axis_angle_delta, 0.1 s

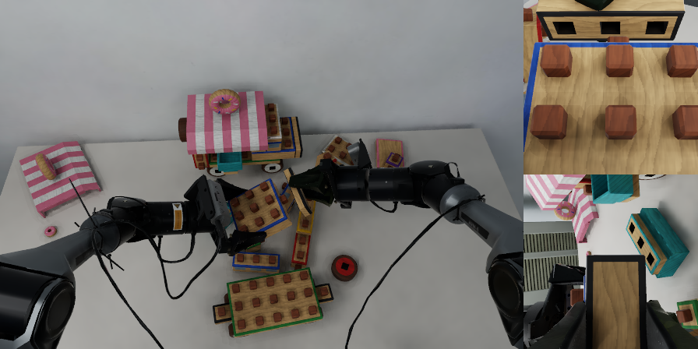R 391 -76 166, 27 87 -41, -5 -41 -91, 31. L 349 18 138, 18 -91 -37, -96 -24 14, 95. Camera 14 15 800, 54 -3 -84, -5 -100 0

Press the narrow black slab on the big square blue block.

right position: -0.6 0.6 0.2; rotation: 0.79 0.00 0.61 1.5; gripper: 0.0
left position: 0.0 0.0 0.0; rotation: -0.05 0.94 0.35 0.1; gripper: 5.4
